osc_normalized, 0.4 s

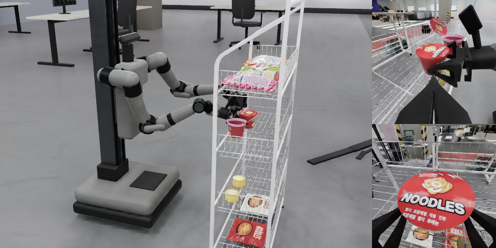R 663 10 -229, 95 19 -26, 20 -98 -1, 88. L 621 104 -199, 45 -87 -18, -89 -46 -1, 0. Base. Camera 1008 -1840 427, -32 88 -34, 94 34 0

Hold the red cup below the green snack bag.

[0.035, 0.011, -0.015, 0.008, 0.005, 0.037, -0.71, -0.002, -0.009, 0.001, -0.004, 0.003, -0.004, 1.00, 0.000, 0.000, 0.000]
